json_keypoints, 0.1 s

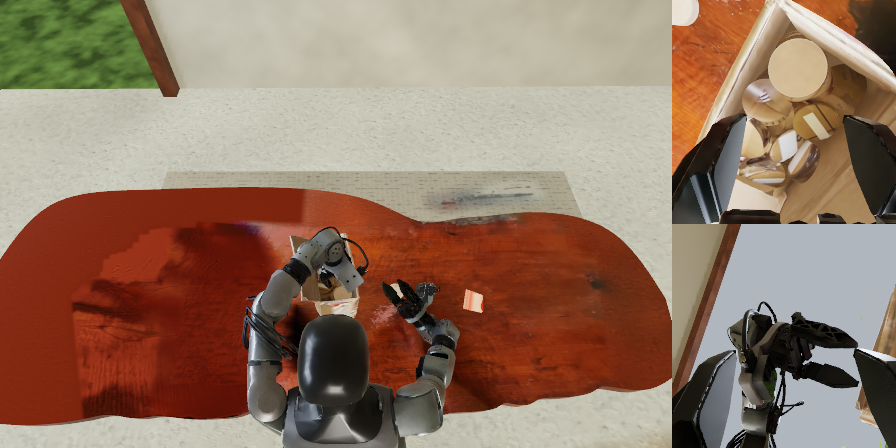R 327 -129 175, 55 64 54, 28 47 -84, 64. L 342 11 176, -4 -12 -99, -62 78 -6, 56. Camera -127 -7 1117, 57 2 -82, 2 -100 -2
{"right": {"points": [261.8, -205.8, 109.9, 315.7, -149.1, 210.0, 339.0, -109.4, 139.9]}, "left": {"points": [347.4, 25.1, 295.0, 318.5, 41.0, 173.5, 365.9, -18.7, 178.4]}}

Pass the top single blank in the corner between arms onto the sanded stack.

{"right": {"points": [261.9, -205.8, 110.8, 315.7, -149.2, 210.8, 338.8, -109.8, 142.1]}, "left": {"points": [347.3, 25.5, 297.1, 319.1, 39.5, 175.5, 365.5, -18.9, 180.9]}}
